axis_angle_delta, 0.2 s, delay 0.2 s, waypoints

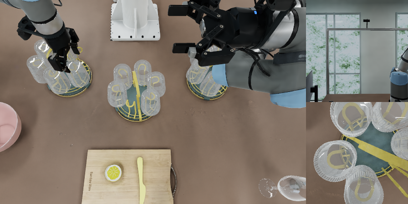R 387 -243 193, 3 7 -100, -95 31 -1, 83. L 565 52 542, -1 -100 0, -100 1 0, 88. Camera 834 -16 815, -40 9 -91, 7 100 7

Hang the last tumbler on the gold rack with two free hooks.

right position: 0.1 -0.2 3.6; rotation: -0.95 0.28 -0.16 0.3; gripper: 8.8
left position: 0.0 0.0 0.1
